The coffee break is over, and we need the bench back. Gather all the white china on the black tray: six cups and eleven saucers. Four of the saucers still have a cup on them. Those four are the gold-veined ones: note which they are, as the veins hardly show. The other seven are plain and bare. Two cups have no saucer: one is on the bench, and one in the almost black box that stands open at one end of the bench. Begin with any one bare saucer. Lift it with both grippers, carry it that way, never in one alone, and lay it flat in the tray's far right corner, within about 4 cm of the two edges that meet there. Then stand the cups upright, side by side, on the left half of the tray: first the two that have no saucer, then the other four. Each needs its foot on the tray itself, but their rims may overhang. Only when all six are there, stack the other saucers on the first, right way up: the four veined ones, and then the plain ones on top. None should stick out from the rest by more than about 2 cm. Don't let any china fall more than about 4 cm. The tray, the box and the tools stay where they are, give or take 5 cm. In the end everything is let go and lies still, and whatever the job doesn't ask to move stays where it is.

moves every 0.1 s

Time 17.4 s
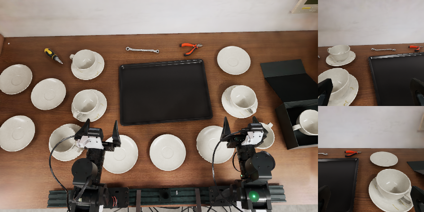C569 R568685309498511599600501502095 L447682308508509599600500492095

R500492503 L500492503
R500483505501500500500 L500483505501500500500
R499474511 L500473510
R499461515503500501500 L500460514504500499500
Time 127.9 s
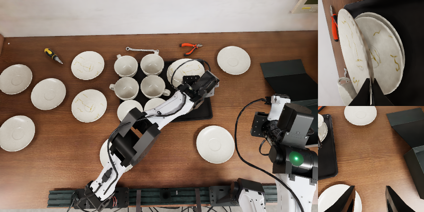C569 R581672306512573567599498484035 L527711359498572569502569428003

L500504501
L500503501
L500504501
L500504501
L500504500
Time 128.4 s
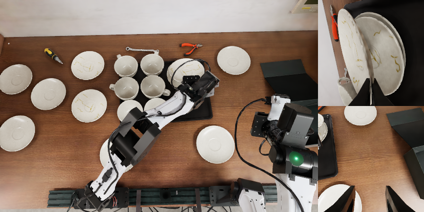C569 R581672306512573567599498484035 L527712359497572569502569428003

hold
hold
hold
hold
L501499500500500500540
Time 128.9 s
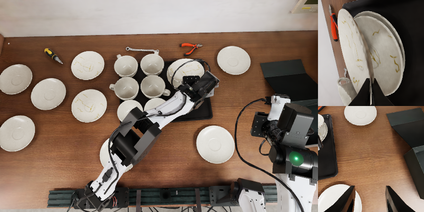C569 R581672306512573567599498484035 L527712359496572570501570428011

L501499500500500500540
L501500499499500500533
L502500499499500499511
L502500499499500499505
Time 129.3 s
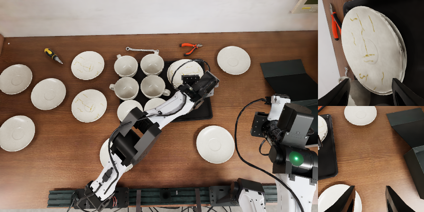C569 R581672306512573567599498484035 L527712359496571570501570429052

L503500499
L502500499
L503500500
L501492492
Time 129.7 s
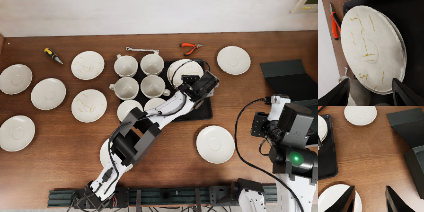C569 R581672306512573567599498484035 L527712359495572570501570428052

L498486484499500499500
L495473476
L493458469
L484452471503501497500
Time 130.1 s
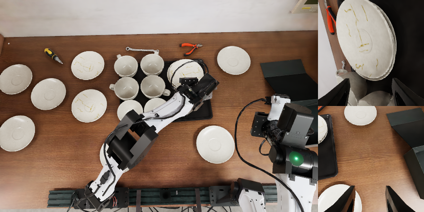C569 R581672306512573567599498484035 L524708353494574567500567426052

L473456476505501496500
L448472473504500498500
L431485468
L413494465501501501489
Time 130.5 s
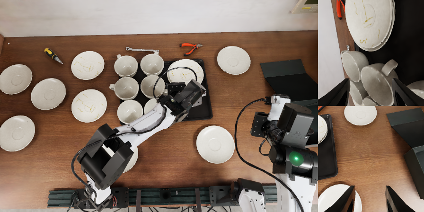C569 R581672306512573567599498484035 L508699344496571570503571429050

L409495463502502501489
L410498460501503501488
L413502459500505502492
L415506459500505501490
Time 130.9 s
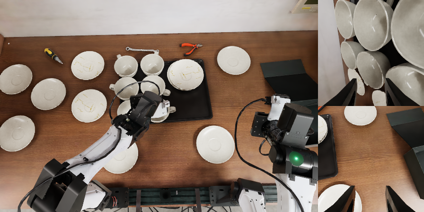C569 R581672306512573567599498484035 L475697333493568573506573432033

L418510458500507502493
L421514458499508502500
L425518458498510502500
L434521462498511501500
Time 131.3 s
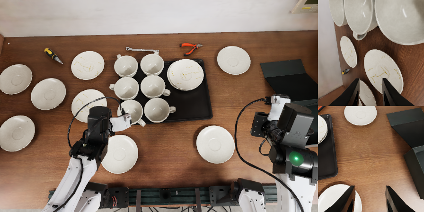C569 R581672306512573567599498484035 L442699321488567573510574434028

L444523464498514501500
L459528470498516500500
L471530475499517499500
L488537485501517499500
